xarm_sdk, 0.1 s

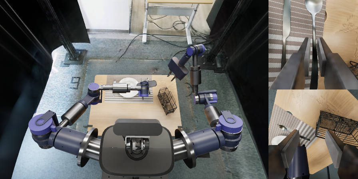R 524 -278 255, -4 21 -98, -83 -55 -9, 39. L 539 -116 87, 42 -19 -89, 9 -97 24, 10. Camera -130 15 1315, 46 0 -89, 1 -100 1
right.set_servo_cartesian([524.1, -278.2, 254.8, -175.0, 11.3, -55.6])
right.set_gripper_position(372)
left.set_servo_cartesian([538.8, -116.1, 87.2, 164.6, -22.8, 11.2])
left.set_gripper_position(93)

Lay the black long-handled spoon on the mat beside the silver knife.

right.set_servo_cartesian([527.1, -290.8, 249.9, -174.9, 10.6, -52.1])
right.set_gripper_position(375)
left.set_servo_cartesian([539.7, -119.4, 75.5, 164.9, -24.3, 9.1])
left.set_gripper_position(52)
